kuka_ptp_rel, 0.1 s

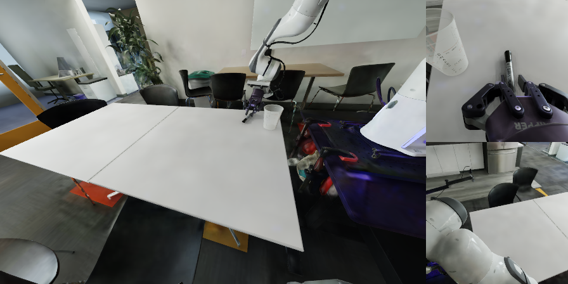R joints -48 56 0 -95 47 111 26, 470 -284 24, 26 74 -62, 94 -33 0, 34. Camera 457 499 404, 27 -74 -61, -96 -28 -8

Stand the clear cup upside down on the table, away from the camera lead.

PTP_REL {A1 -0.29, A2 -1.33, A3 -0.44, A4 -1.38, A5 -0.36, A6 -1.51, A7 -1.13}
GRIP(74.9)
